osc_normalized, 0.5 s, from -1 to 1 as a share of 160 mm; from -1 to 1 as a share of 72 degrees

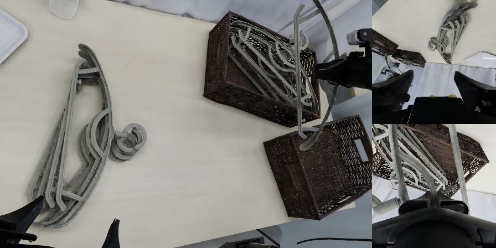R 434 -372 313, 54 -6 -84, -13 98 -15, 10. L 148 165 270, 63 -44 -64, 38 89 -24, 99. Camera 162 206 684, 26 -45 -85, -8 -89 45

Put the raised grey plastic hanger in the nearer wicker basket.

[-0.310, -0.823, -0.189, -0.291, 0.163, 0.175, 1.00, -0.044, 0.077, -0.071, -0.043, -0.021, -0.046, -1.00]
